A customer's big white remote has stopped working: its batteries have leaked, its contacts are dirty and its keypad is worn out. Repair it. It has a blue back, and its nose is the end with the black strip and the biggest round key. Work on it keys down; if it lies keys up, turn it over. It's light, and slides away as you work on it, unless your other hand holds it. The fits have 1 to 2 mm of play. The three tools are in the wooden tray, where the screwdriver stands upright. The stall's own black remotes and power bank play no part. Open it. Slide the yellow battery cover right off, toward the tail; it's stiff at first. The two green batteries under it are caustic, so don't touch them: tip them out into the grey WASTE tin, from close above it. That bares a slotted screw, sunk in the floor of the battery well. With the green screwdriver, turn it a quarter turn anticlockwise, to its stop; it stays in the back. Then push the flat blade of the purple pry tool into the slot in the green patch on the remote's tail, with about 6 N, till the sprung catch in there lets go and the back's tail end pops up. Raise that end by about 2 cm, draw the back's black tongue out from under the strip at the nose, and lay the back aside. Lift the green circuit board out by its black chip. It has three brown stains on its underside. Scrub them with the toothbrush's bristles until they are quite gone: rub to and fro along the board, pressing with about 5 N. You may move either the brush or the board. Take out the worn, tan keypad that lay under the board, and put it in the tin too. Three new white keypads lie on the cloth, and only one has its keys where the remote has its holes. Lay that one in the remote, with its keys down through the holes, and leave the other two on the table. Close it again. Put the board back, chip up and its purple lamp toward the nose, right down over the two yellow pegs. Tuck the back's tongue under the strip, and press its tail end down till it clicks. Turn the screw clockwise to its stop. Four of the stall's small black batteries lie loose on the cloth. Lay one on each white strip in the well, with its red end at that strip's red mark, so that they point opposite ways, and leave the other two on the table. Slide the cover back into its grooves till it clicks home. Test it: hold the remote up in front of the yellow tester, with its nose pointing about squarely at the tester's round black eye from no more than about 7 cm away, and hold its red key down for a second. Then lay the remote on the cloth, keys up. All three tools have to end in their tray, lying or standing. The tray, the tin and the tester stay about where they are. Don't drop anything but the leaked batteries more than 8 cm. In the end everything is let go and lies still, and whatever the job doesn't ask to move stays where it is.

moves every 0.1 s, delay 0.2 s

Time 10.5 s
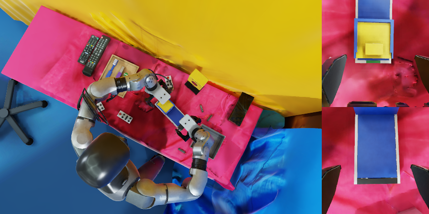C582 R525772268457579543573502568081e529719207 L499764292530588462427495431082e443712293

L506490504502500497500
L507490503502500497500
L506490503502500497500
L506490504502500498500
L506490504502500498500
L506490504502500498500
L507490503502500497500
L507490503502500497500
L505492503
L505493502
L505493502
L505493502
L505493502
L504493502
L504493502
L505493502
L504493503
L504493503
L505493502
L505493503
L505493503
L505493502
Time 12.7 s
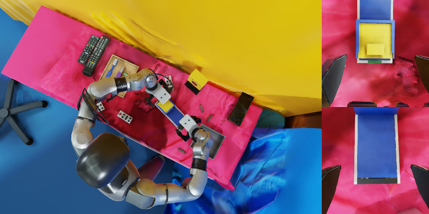C582 R525772268457579543573502568081e529719207 L500763293530588462427496431082e443711293

L505493502
L505493502
L505493502
L505493502
L505493502
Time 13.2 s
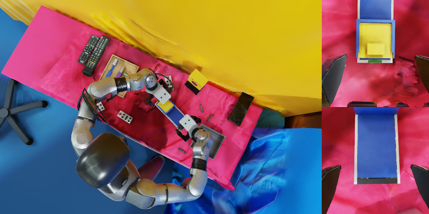C582 R525772268457579543573502568081e529719207 L500763293530588463427496431082e444711293

L505493502
L505493502
L504494501
L502496501
L501498500
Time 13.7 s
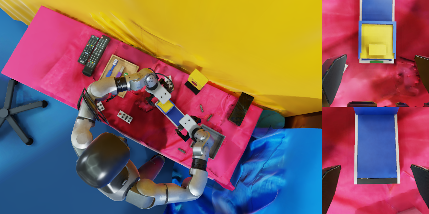C582 R525772268457579543573502568081e529719207 L501762293531588463427497431082e444711293

hold
hold
R499505501 L502503500500499500460
R499509502 L502507499501499500460
R500511501 L503510498501499500469
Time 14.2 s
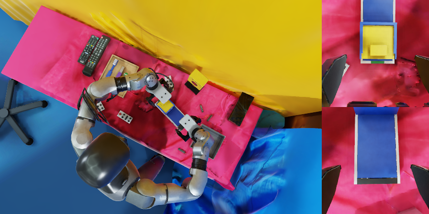C582 R525772268457579543573503568081e529720207 L501762293532587463427497431075e444711293

R501512500 L501512498501499500488
R501512499 L501512498
R500512499 L501511499
R500511498 L501511498
R500511498 L500510499
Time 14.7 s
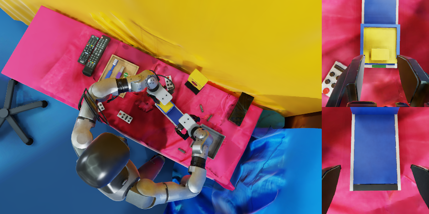C582 R525775270457579544573502568081e528722209 L502765292533587464428499431038e444712293

R500508497 L499508499
R500508497 L499507499
R500508497 L498508499
R500509497 L499508499
R499508498 L499508499
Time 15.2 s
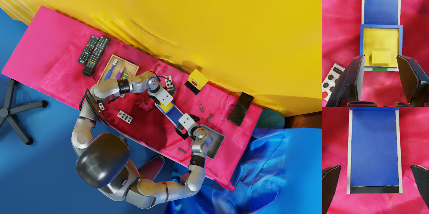C582 R525777270457579544573502568081e528723210 L503767292533587464428499431038e445714292

R499508498 L499508499
R499508497 L498509499
R499508497 L498508499
R499508497 L499508499
R499509498 L499508499
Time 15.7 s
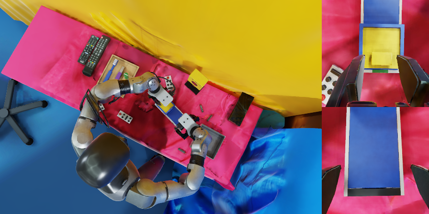C582 R525779271457579544573502568081e527724211 L503769291533587464428499431038e446715292

R499509498 L499508499
R499507497 L498507499
R499506497 L498507499
R499507497 L498507499
R499507497 L498506499
